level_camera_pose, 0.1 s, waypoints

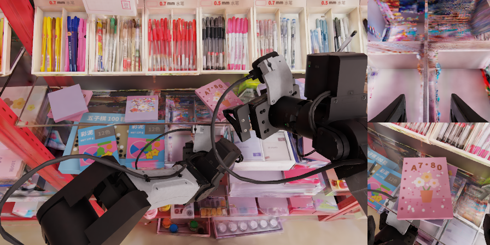R 134 391 323, -44 58 69, 84 0 54, 98. L 52 640 372, -4 54 84, 100 2 3, 40. Camera 712, 1 82 58, 100 -1 0
R534598331456558569584500554098 L513660343496554584600502503040

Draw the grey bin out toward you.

R534598331457558569584500554098 L513661344499555583600501501040
